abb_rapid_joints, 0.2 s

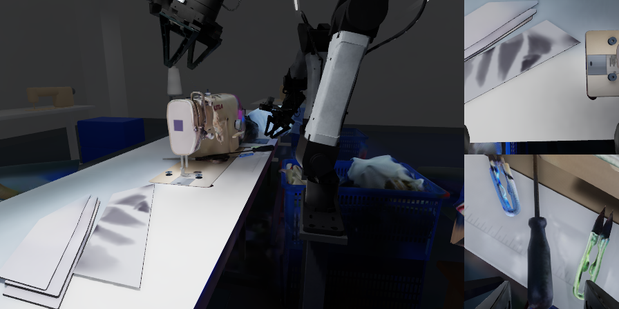R joints -73 96 57 -62 -38 -108, 167 -353 69, 54 33 -78, 52 -85 -1, 50. L joints 13 78 99 -84 6 12, 276 203 306, 46 0 -89, -1 -100 -1, 98. Camera 45 723 265, 24 -94 -25, -97 -25 0
T_ROB_R: MoveAbsJ [-72.5,96.1,56.8,-62.2,-37.5,-108.1], vmax, fine, tool0;
T_ROB_R: g_MoveTo 50.2;
T_ROB_L: MoveAbsJ [12.6,77.7,98.9,-84.4,5.8,11.9], vmax, fine, tool0;
T_ROB_L: g_MoveTo 98.2;

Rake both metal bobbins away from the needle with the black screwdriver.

T_ROB_R: MoveAbsJ [-73.2,102.0,53.6,-55.5,-39.8,-112.3], vmax, fine, tool0;
T_ROB_R: g_MoveTo 49.4;
